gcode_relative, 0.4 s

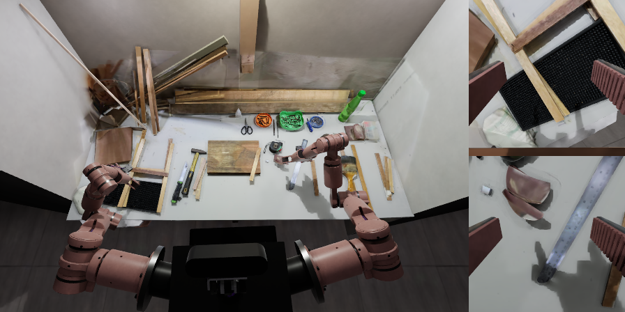R 459 -319 90, 24 9 -97, 7 -99 -8, 81. L 386 456 145, 28 4 -96, -64 -73 -22, 81. Camera -25 -18 1175, 44 -1 -90, -4 -100 -1

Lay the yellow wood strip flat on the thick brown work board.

T1 G91 G1 X14.5 Y97.8 Z-25.4 A-2.4 B-0.8 C-14.1 S81.4
